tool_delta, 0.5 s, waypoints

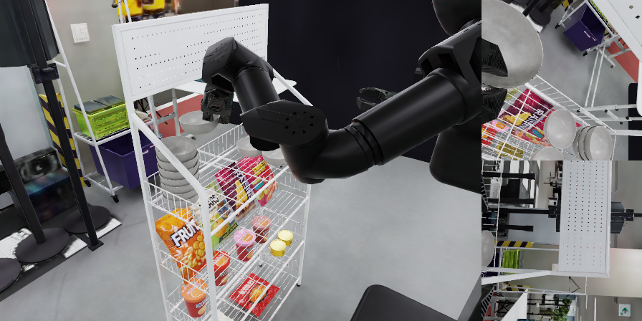R 384 369 1100, -86 -7 50, 51 -5 86, 89. L -76 393 937, -11 69 71, 98 19 -3, 14. Camera 643, 0 50 87, 100 0 0

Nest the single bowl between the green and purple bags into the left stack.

R500500500500500500501 L440444458501501500486
